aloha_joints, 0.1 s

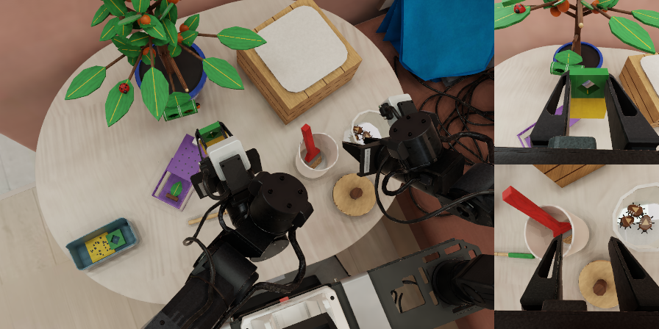R joints 23 84 -40 3 -2 32, 294 -205 141, 60 23 -77, -7 -94 -33, 39. L joints -59 109 -76 -4 60 -25, 358 38 265, 95 9 -29, 9 -100 0, 31. Camera 165 54 910, 21 -7 -98, -34 -94 0
[-1.024, 1.906, -1.335, -0.074, 1.044, -0.434, 0.31, 0.397, 1.473, -0.696, 0.061, -0.040, 0.565, 0.39]

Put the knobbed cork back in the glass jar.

[-0.958, 1.935, -1.387, -0.133, 1.013, -0.353, 0.16, 0.473, 1.380, -0.541, 0.075, -0.030, 0.228, 0.44]
